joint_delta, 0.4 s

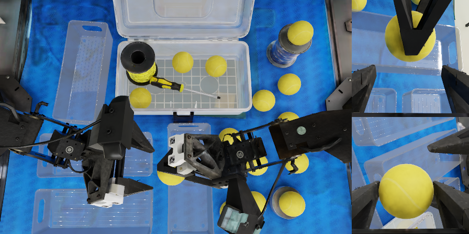R joints 16 3 24 0 14 -67, -134 13 183, -20 73 -65, 22 68 70, 52. L joints -18 -11 38 6 13 -32, -129 58 186, -21 -73 -65, -95 -1 32, 62. Camera -137 10 678, 20 0 -98, 1 -100 0

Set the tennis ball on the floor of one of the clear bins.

R500500499499500502495 L512544458458497549500
